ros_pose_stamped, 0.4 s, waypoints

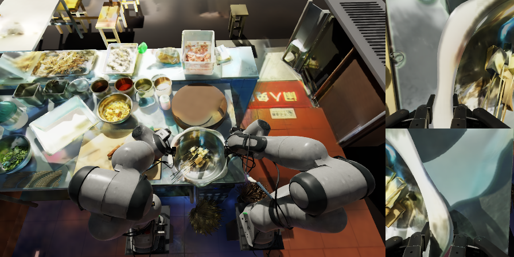R 327 -176 129, -4 32 -95, -8 -94 -32, 36. L 346 167 123, 4 -35 -94, -5 -94 35, 29. Camera -122 49 1249, 50 -1 -87, -3 -100 0
right_pose: {position: {x: 0.3269, y: -0.1764, z: 0.1288}, orientation: {x: -0.986, y: 0.035, z: 0.025, w: 0.163}}
right_gripper: {position: 0.0356}
left_pose: {position: {x: 0.3456, y: 0.1665, z: 0.1228}, orientation: {x: 0.984, y: -0.022, z: 0.025, w: 0.177}}
left_gripper: {position: 0.0295}

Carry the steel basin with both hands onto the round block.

right_pose: {position: {x: 0.3188, y: -0.1705, z: 0.1435}, orientation: {x: -0.984, y: 0.027, z: 0.021, w: 0.173}}
right_gripper: {position: 0.0001}
left_pose: {position: {x: 0.3369, y: 0.1707, z: 0.1399}, orientation: {x: 0.984, y: -0.021, z: 0.022, w: 0.173}}
left_gripper: {position: 0.0000}
